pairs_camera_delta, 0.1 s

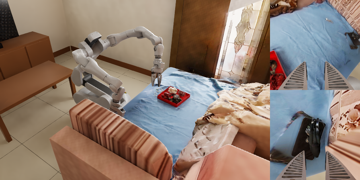R -198 294 1625, -23 88 42, -60 21 -77, 58. L 192 -46 1861, -8 100 2, -92 -6 -38, 52. Camera 1257, 0 -83 -56

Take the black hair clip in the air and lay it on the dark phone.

R: position x=+5 y=-3 z=+1 rotation rx=+0.2 ry=+0.3 rz=-0.5 grip=+1 | L: rotation rx=+0.0 ry=+0.0 rz=+0.1 grip=+2
